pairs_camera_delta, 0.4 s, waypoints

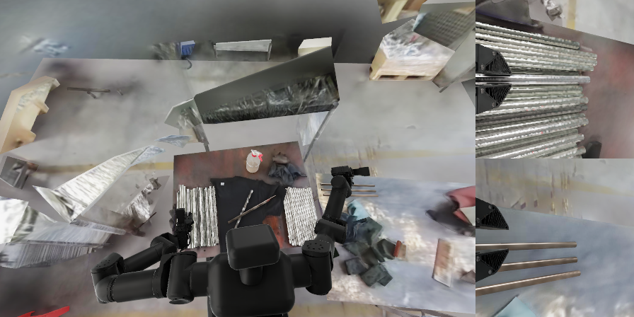R 714 145 1313, 62 27 74, -3 95 -32, 26. L -302 341 1273, -8 -23 97, 99 -10 5, 14. Camera 1336, 0 -42 -91

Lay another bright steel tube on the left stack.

R: position x=-10 y=+1 z=-1 rotation rx=-0.9 ry=-1.7 rz=-3.3 grip=+1 | L: position x=+2 y=+0 z=+1 rotation rx=+0.2 ry=+0.2 rz=+0.0 grip=+12
